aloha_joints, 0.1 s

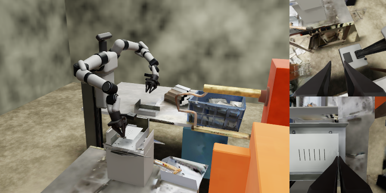R joints -30 84 -21 -80 55 56 -34, 411 -589 297, 34 -1 -94, 0 -100 1, 2. L joints -54 69 -63 -128 28 14 -56, 326 39 324, -18 -66 -73, -97 26 0, 29. Camera 928 -1647 938, -33 88 -34, 94 35 0
[-0.944, 1.201, -1.097, -2.236, 0.485, 0.240, -0.973, 0.32, -0.520, 1.470, -0.366, -1.399, 0.957, 0.971, -0.596, 0.02]

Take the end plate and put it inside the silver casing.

[-0.944, 1.201, -1.098, -2.235, 0.485, 0.240, -0.973, 0.33, -0.495, 1.456, -0.369, -1.390, 0.971, 0.946, -0.569, 0.00]
